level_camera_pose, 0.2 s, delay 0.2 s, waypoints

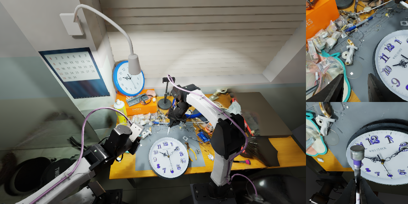R 99 648 377, -37 90 -23, 90 29 -32, 4. L -77 616 293, 41 65 63, 80 7 -60, 27. Camera 822, 0 76 65, 100 0 0
R525662344463590477590529468004 L481654323541565563580507440027

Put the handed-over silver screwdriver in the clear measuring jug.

R515660341451585479576529442000 L490651321549546574579513440028
